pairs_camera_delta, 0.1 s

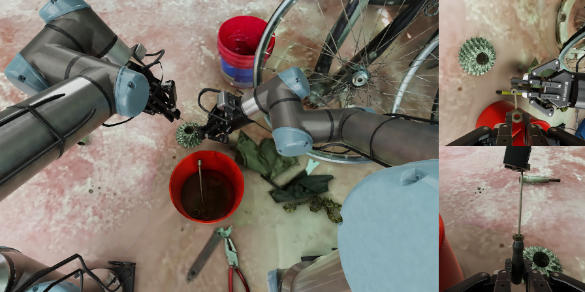R -47 -40 741, -72 33 61, -5 -90 43, 17. L -120 -81 640, 52 54 66, 85 -26 -46, 16. Camera 765, 2 -42 -91

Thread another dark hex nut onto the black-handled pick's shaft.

R: rotation rx=-0.1 ry=+0.0 rz=+0.0 grip=-17 | L: position x=+2 y=+1 z=+3 grip=-16
